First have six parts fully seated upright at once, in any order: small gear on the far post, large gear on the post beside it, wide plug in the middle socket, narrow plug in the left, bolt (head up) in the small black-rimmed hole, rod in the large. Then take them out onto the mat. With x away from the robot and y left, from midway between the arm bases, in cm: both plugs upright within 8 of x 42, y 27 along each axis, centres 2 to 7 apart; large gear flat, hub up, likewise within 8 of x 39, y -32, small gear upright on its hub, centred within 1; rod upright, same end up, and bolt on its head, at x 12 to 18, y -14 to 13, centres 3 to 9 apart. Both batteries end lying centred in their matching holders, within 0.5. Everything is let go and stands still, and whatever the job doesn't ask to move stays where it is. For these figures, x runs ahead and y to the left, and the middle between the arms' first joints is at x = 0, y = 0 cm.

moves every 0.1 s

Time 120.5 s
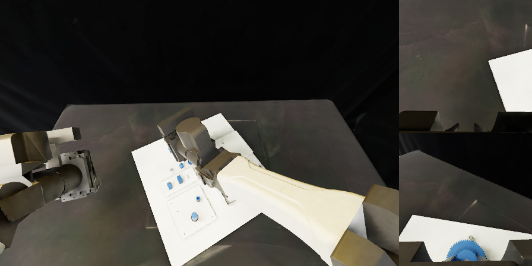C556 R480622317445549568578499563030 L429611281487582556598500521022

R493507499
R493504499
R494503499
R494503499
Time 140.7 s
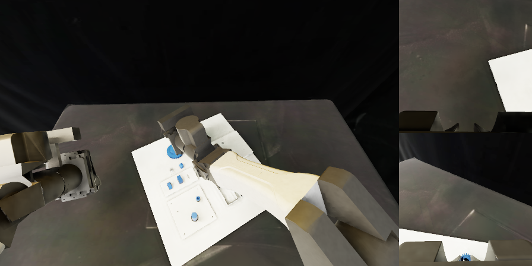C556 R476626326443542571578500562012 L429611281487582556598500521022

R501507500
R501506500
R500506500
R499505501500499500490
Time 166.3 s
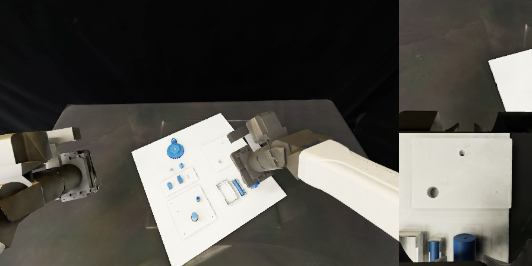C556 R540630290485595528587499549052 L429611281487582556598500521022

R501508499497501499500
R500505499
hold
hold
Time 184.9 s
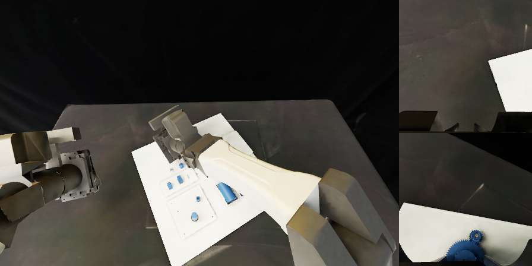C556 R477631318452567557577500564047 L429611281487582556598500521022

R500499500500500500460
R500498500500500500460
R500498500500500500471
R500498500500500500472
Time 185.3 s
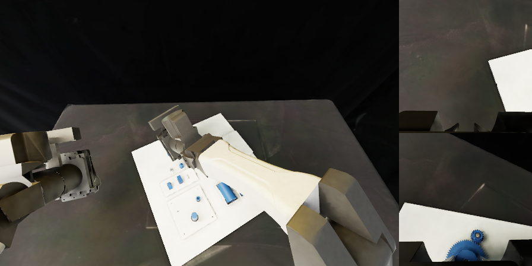C556 R476631318452567557576500565030 L429611281487582556598500521022

R500499500500500500472
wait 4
R503496497498500498490
R506493494496500497490
R506474494496500497490
R505457494497500497490
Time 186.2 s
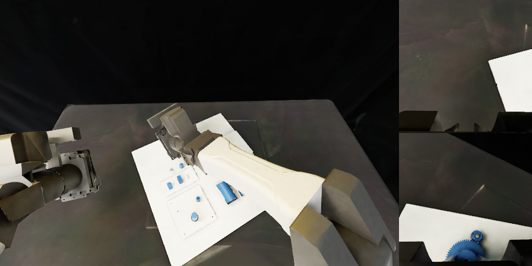C556 R476628318453568556576500565030 L429611281487582556598500521022

R505451497500501499490
R506451501503502502490
R523463502504507503490
R538476502505511504490
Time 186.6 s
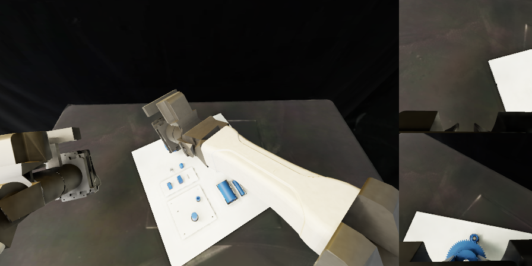C556 R478616317453567557577500564030 L429611281487582556598500521022

R565489498503516502490
R584496499503521502490
R593496501504523502490
R593493501505523503490
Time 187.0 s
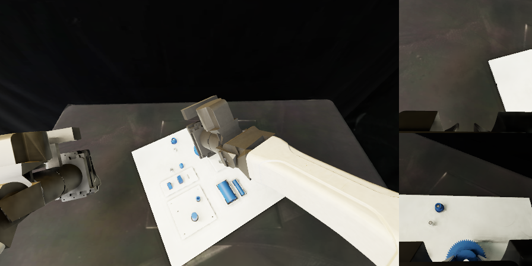C556 R505618313466571562588500548030 L429611281487582556598500521022

R589491500506522503490
R586491499506521503490
R586493498506521502490
R587496497506521502490
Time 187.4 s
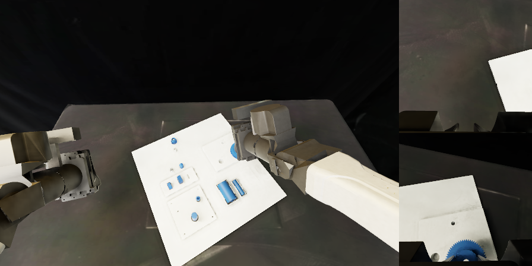C556 R535617311481570569596500527030 L429611281487582556598500521022

R588498496505520501490
R589499495505520501490
R586498495505519501490
R583498495505517500490
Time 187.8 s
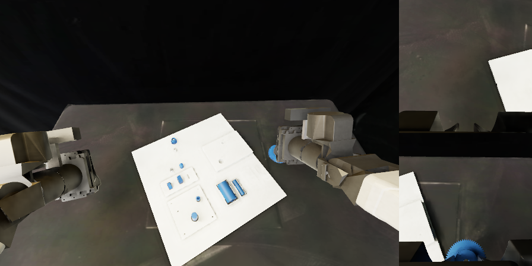C556 R566618308500569572600499501030 L429611281487582556598500521022

R565498498506513500490
R550498502506509500490
R526507505507504500490
R511515508507501500490
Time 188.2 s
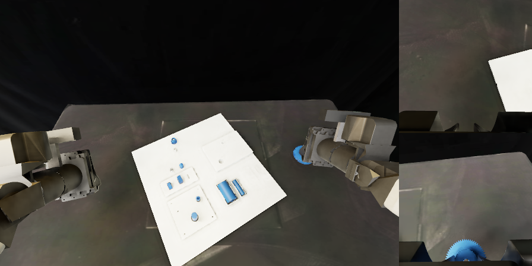C556 R583619307510567574599499487030 L429611281487582556598500521022

R501526505505499500490
R500533503502498500490
R500529502
R500522502500499500490
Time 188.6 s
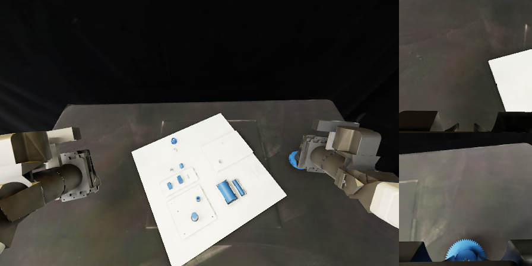C556 R583627306509568573599500488030 L429611281487582556598500521022

R501514503
R501510505
R501512503
R501515500
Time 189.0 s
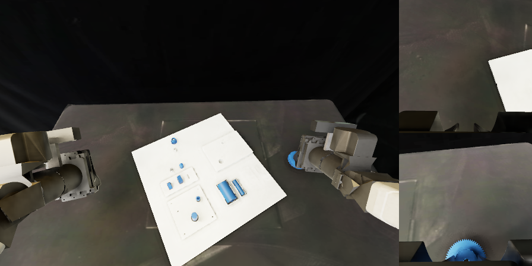C556 R583629307509566574599500488030 L429611281487582556598500521022

R500515499
R500513498
R501510500
R501508500
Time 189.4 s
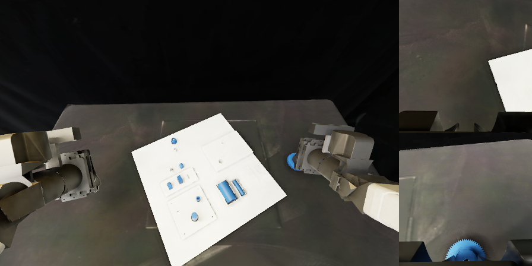C556 R583630307509567574599500488030 L429611281487582556598500521022

R501508500
R501508500
R500509499
R500509499
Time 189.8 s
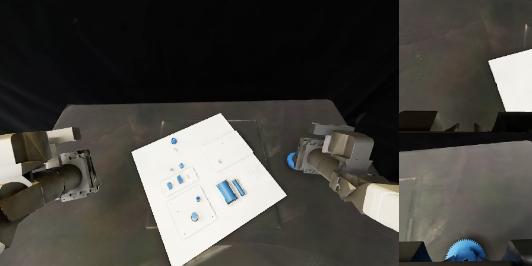C556 R583631307509566574599500488030 L429611281487582556598500521022

R500508499
R500504500
hold
hold
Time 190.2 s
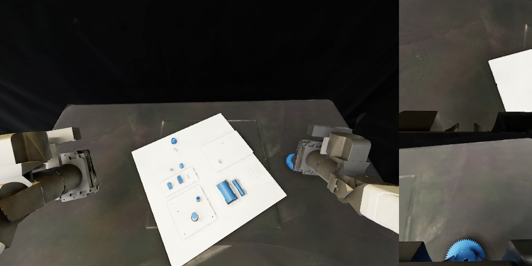C556 R583632307509566575599500488030 L429611281487582556598500521022

hold
hold
hold
R500500500499500500514
R500499500500500500513
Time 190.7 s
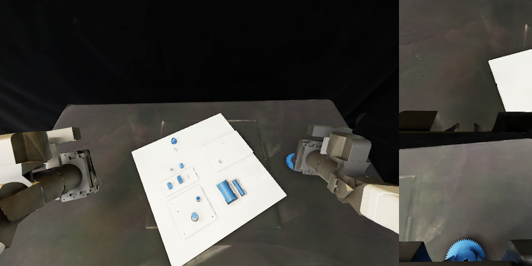C556 R583632307509566575599500488036 L429611281487582556598500521022

R500499500500500500517
hold
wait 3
R500498498499500500500
R499498495497500500500
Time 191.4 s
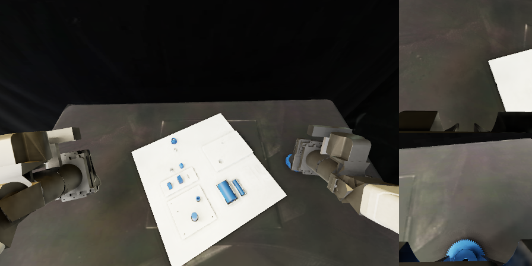C556 R583632307509566574599500488045 L429611281487582556598500521022

R499488494496500500500
R499477493496500500500
R500465499499500500489
R500458504503500500489
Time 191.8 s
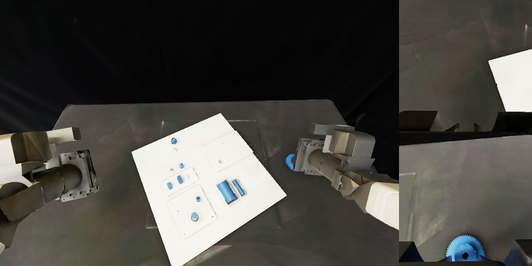C556 R582629306509569572599500488034 L429611281487582556598500521022

R493464508505499500495
R486474507505498500506
R463484507504493500500
R443487509504489501500
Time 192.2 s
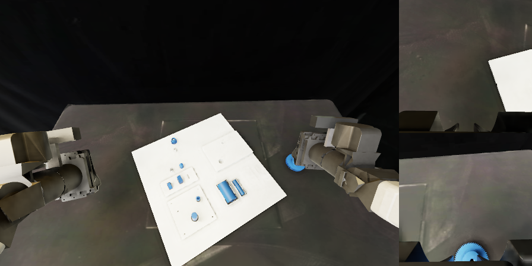C556 R577623308505566575600500494034 L429611281487582556598500521022

R422487511505484501500
R415486514506483502500
R413486517507483502500
R412487520507483502500
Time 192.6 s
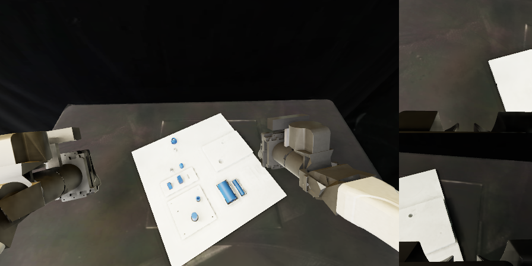C556 R548623309486565575598501518034 L429611281487582556598500521022

R412488520507483502500
R411489519507483502500
R411489518506483502500
R410489517506482502500
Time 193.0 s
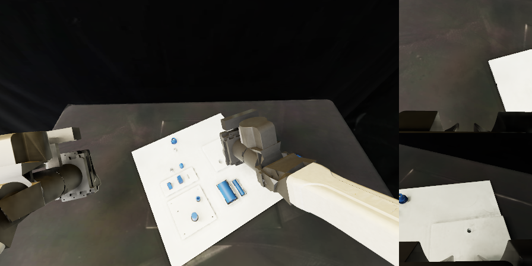C556 R519623313468562571592501540034 L429611281487582556598500521022

R410490516506482502500
R410491514506481502500
R421492512505483502500
R430493509504485502500
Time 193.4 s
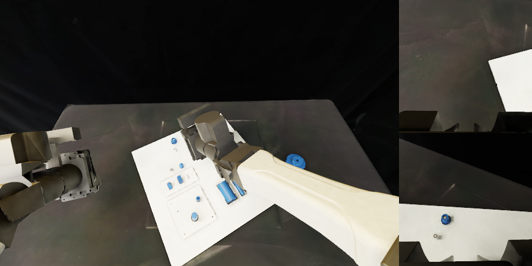C556 R492622317454558567582500557034 L429611281487582556598500521022

R454493506503490501500
R471495503502494501500
R487498500
R493500499
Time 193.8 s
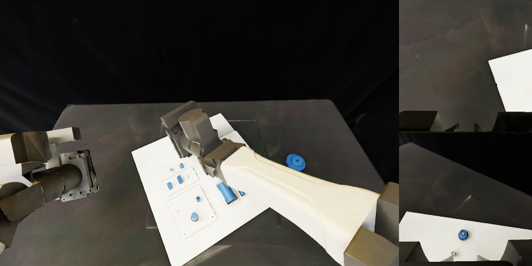C556 R483621318448555566579500562034 L429611281487582556598500521022

R494500500
R494499500
R494499500
R494499500
R496499500
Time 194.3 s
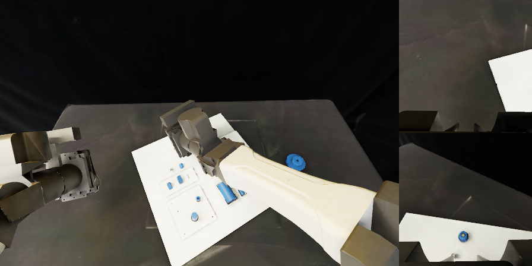C556 R483620319448555566578500562034 L429611281487582556598500521022

R498500499
R499502498
R499502498
R499502498
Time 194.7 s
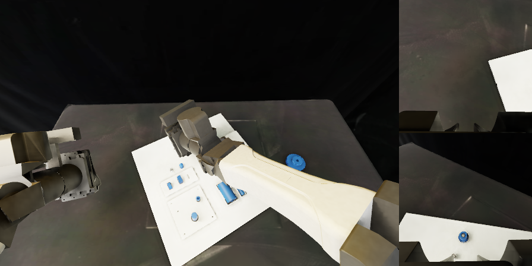C556 R483621319448556565578500562034 L429611281487582556598500521022

R499501499
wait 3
R498501502500500500500
R496503504
R489508514499500499500
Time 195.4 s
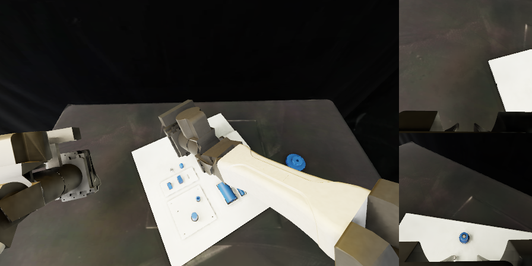C556 R481621320448556565578500562034 L429611281487582556598500521022

R483514521
R481515524
R484515521500501499500
R491513512
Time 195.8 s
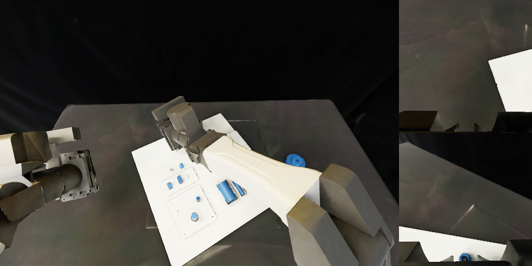C556 R475626328448556565578500562034 L429611281487582556598500521022

R495509507500501500500
R500508502
R501509502
R502508502
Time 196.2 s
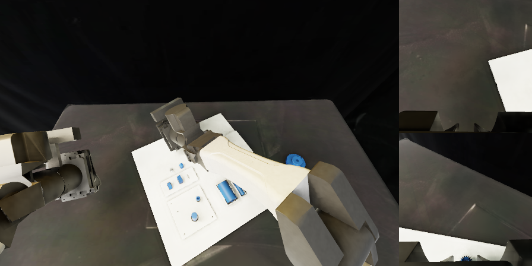C556 R474628328448557564578500563034 L429611281487582556598500521022

R502508501
R502506501
R502506501
R502506501
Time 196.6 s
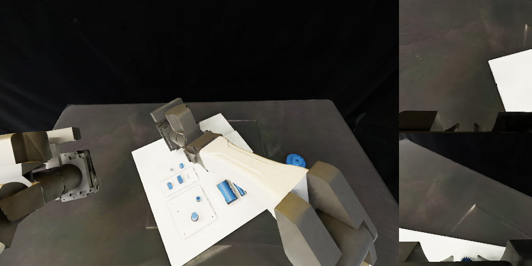C556 R474628328448556565578500563034 L429611281487582556598500521022

R503507500
R503507500
R503507500
R503506500
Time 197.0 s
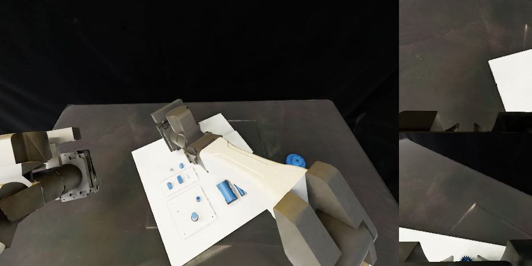C556 R474629328448556565578500563034 L429611281487582556598500521022

R502504501
R501501501
hold
hold
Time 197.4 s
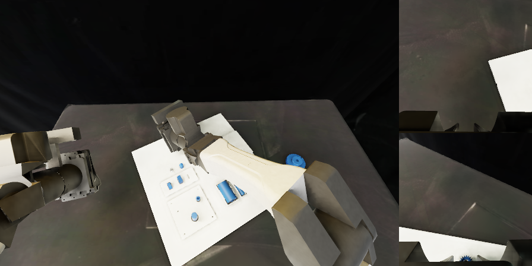C556 R474630328448556565578500563034 L429611281487582556598500521022

R501500500499500500466
R501501500499500500466
R501501500499500500480
R500500500499500500489
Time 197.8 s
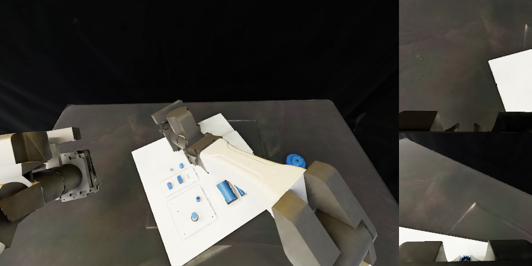C556 R474630328448556565578500563012 L429611281487582556598500521022

R500500500499500500489
R500501499499500499489
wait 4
R503498497498500498490
R505495495496500497490
R504476495497500497490
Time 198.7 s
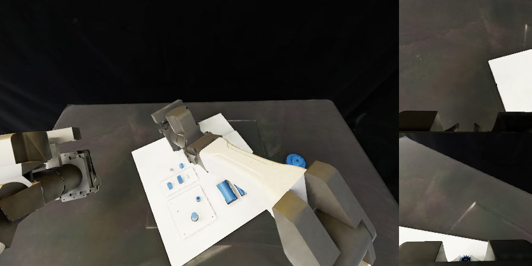C556 R474629328449557564578500562012 L429611281487582556598500521022

R504457495497500498490
R504450498500501500490
R505445501504502503490
R522451498506506505490
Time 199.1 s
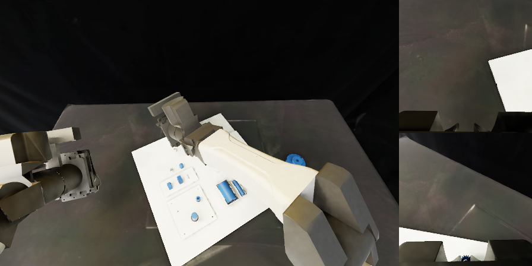C556 R475624327450560562578500562012 L429611281487582556598500521022

R536455497508510506490
R563462492508515505490
R580468493509519505490
R590472492509521505490
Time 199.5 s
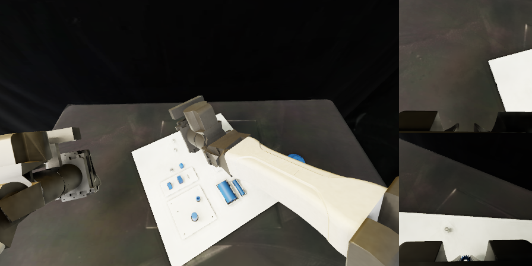C556 R494622320459562567585500552012 L429611281487582556598500521022

R591472491510522505490
R587472490510521505490
R585473489510520504490
R585475488510519504490
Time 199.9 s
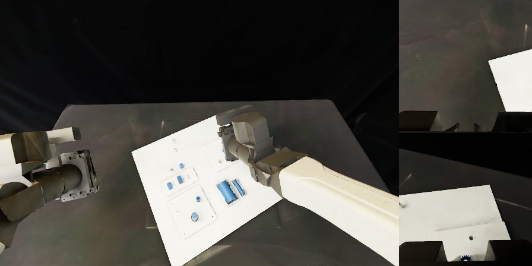C556 R524621314475563574595500533012 L429611281487582556598500521022

R586478487510519503490
R586481485509519502490
R585483485509518501490
R584484484509517501490
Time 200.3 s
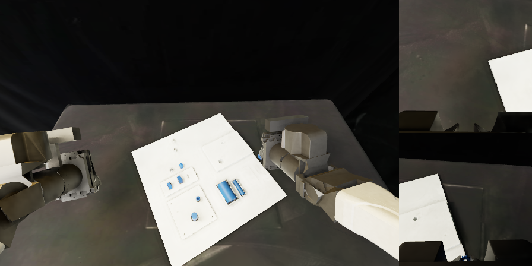C556 R554621308493562578600500510012 L429611281487582556598500521022

R584486483508516500490
R573486486508513500490
R561486489508511499490
R537488494508505499490
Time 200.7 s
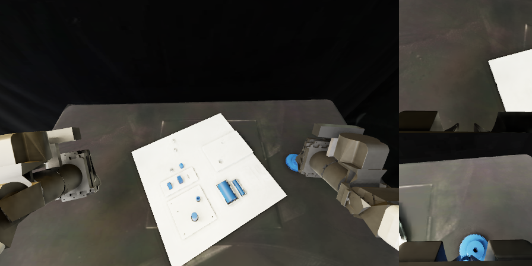C556 R579621302509561579599500489012 L429611281487582556598500521022

R520490498509502499490
R506492502508499499490
R501494503508498499490
R501493503507498498490
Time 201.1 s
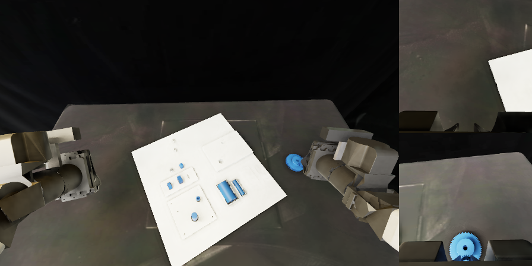C556 R582622301510560579599501487012 L429611281487582556598500521022

R501494502506498498490
R502494502506499498490
R502493502505499498490
R502493502505499499490
